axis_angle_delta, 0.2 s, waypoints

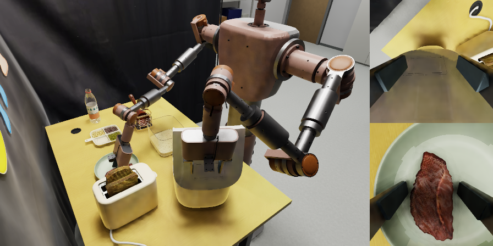R 681 -121 27, 37 -6 -93, -16 -99 0, 78. L 512 320 317, -11 -17 -98, 85 -53 0, 78. Camera 857 722 847, -46 -69 -56, -83 55 0

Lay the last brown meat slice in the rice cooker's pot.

right position: -0.1 0.0 -0.6; rotation: 0.47 0.39 0.79 0.4; gripper: 7.7
left position: 0.0 0.0 0.0
